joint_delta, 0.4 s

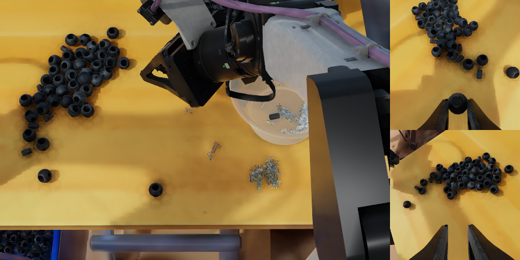R joints 10 83 44 -20 -42 -31, 297 -26 125, 27 72 -64, 83 -51 -23, 17. L joints 39 91 35 -37 53 93, 243 213 58, 48 -64 -60, -80 -60 1, 16. Camera -150 -74 755, 50 0 -87, 0 -100 0

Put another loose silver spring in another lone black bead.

R579636710228789433499 L539610483568477580484
